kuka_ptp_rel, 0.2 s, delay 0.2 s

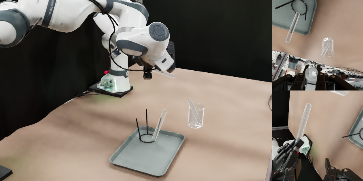R joints 29 26 14 -87 48 111 -9, 413 67 355, -44 63 -64, 30 -57 -77, 53. L joints -11 -28 -46 -146 32 139 79, 362 191 322, 67 16 -73, -35 93 -12, 21. Camera 954 -1038 767, -43 82 -38, 88 47 0

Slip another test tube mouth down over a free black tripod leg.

R: PTP_REL {A1 -0.51, A2 4.90, A3 1.99, A4 6.07, A5 2.21, A6 -4.33, A7 0.36}
R: GRIP(52.3)
L: PTP_REL {A1 -2.50, A2 -4.85, A3 -3.32, A4 -2.45, A5 3.27, A6 0.65, A7 -2.24}
L: GRIP(0.0)
